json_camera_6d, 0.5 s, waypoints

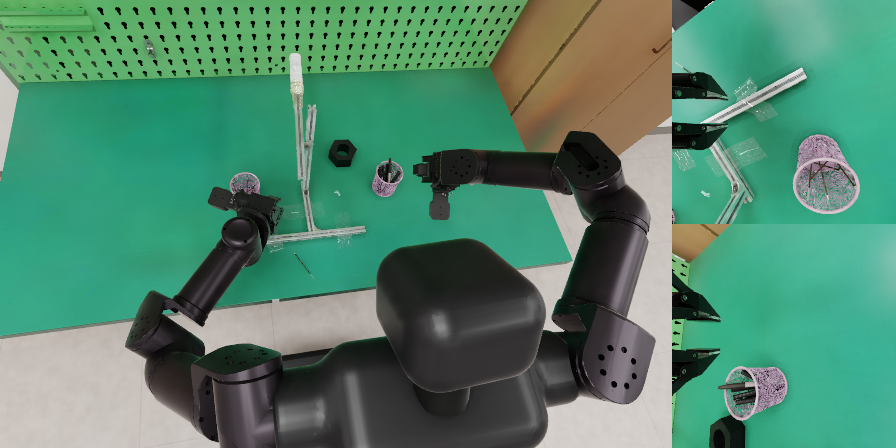R 275 -161 1169, 2 -11 99, -100 1 2, 30. L -183 3 1106, -1 22 98, 30 -93 21, 25. Camera 1154, 11 -42 -90
{"right": {"position": [0.275, -0.161, 1.169], "rotation": [0.009, 0.994, 0.110, -1.000, 0.007, 0.019], "gripper": 0.030}, "left": {"position": [-0.183, 0.003, 1.106], "rotation": [-0.952, -0.299, 0.056, 0.304, -0.928, 0.213], "gripper": 0.025}}

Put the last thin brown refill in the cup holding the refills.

{"right": {"position": [0.277, -0.164, 1.162], "rotation": [0.017, 0.994, 0.109, -1.000, 0.015, 0.018], "gripper": 0.030}, "left": {"position": [-0.118, 0.065, 1.153], "rotation": [-0.655, -0.717, 0.239, 0.748, -0.572, 0.337], "gripper": 0.024}}
